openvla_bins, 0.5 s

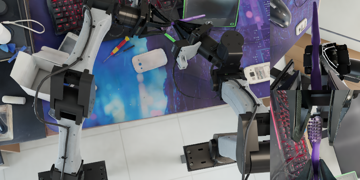R 124 -187 1014, -72 -62 32, 17 -60 -79, 9. L 82 -182 1002, 94 20 28, 34 -41 -85, 34. Camera 1121, 0 -22 -98

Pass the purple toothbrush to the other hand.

128 129 129 127 128 128 105 128 128 128 128 128 128 0
